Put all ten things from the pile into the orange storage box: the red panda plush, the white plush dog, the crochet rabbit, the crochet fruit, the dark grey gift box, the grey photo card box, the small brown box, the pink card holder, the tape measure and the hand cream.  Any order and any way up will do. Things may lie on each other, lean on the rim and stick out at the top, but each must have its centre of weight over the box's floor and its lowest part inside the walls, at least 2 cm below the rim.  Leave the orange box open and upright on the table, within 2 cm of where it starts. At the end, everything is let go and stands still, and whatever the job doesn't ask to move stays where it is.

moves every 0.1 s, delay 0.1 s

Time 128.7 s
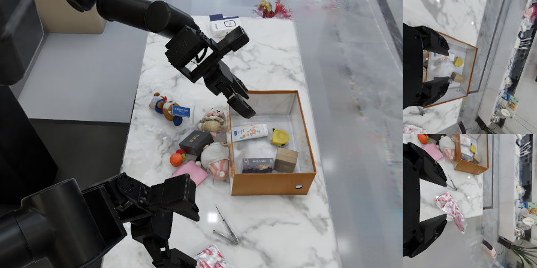C553 R501681314562579497495500400082e400598268 L533685409569572492514476404068e421631465

L434510493484476502508
L434510493484476502506
L434512492484477501508
L435514491484477501506e444483481
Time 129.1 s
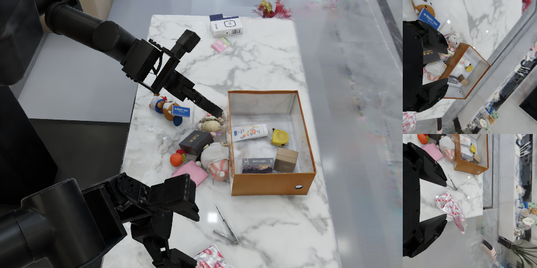C553 R501681314562579497495500400082e400598268 L508688408571571501545456422076e393631456

L445526492486481501506e464486486
L457537492490486501500
L475536496495493502500
L489528496498498502500e507504501
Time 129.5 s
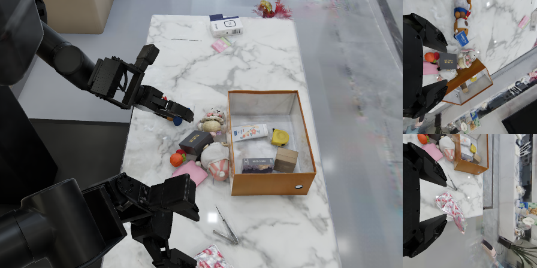C553 R501681314562579497495500400082e400598268 L490698406570571506561444444082e379627449

L500513500e511505507
L502503498
L501500497
hold
